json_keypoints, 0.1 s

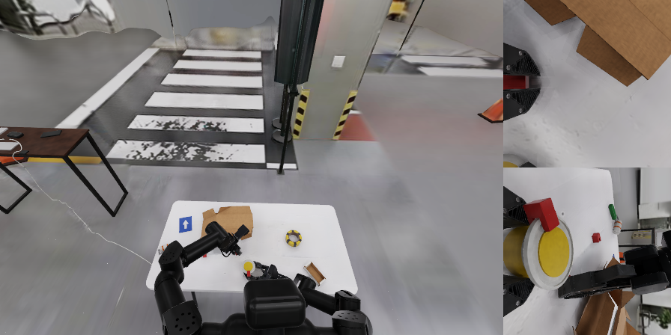R 378 69 19, 39 87 -31, 91 -41 0, 58. L 480 132 19, 20 -20 -96, -70 -71 0, 18. Camera -52 58 1299, 70 1 -71, 3 -100 2
{"right": {"points": [331.2, -34.7, 56.1, 342.6, 85.4, 19.4, 413.5, 53.5, 19.4]}, "left": {"points": [455.9, 156.1, 133.9, 467.0, 118.6, 18.9, 493.4, 145.3, 18.9]}}

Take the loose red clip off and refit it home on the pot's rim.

{"right": {"points": [334.9, -37.7, 56.5, 353.7, 79.3, 19.0, 412.5, 52.2, 19.6]}, "left": {"points": [453.6, 153.7, 162.3, 468.5, 120.8, 47.2, 486.3, 138.7, 47.1]}}
